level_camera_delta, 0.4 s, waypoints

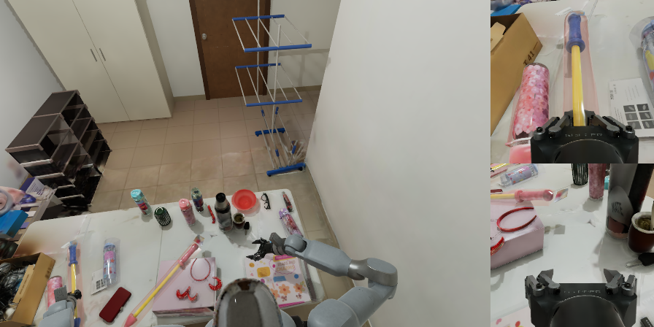R -14 1257 522, -72 65 22, 37 10 92, 83. L -924 1311 338, -47 74 48, 86 24 46, 18. Camera 1375, -2 73 68, 100 3 0

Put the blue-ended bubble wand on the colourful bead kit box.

R597509553503533489501 L510492500500503500482
